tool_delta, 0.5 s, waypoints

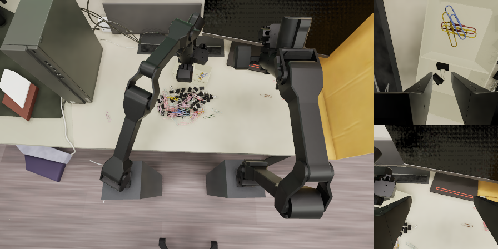R 227 504 401, 0 66 75, 100 0 1, 86. L 10 729 505, 8 99 15, -10 15 -98, 25. Camera 772, 1 95 32, 100 -1 0

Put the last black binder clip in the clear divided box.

R500500500500500500500 L473531456495498439500
